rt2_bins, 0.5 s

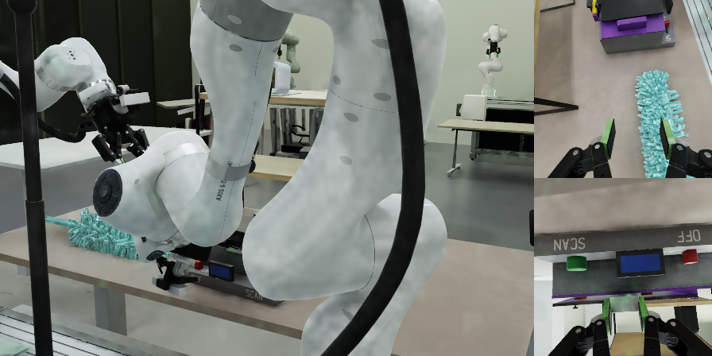R 258 -88 95, 88 -7 -47, 8 100 0, 37. L 388 264 175, -7 -58 -81, -99 12 0, 60. Camera -639 -652 458, 85 47 -22, 49 -87 0

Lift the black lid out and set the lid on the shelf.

0 129 128 135 128 140 128 254 128 128 128 128 128 128 78
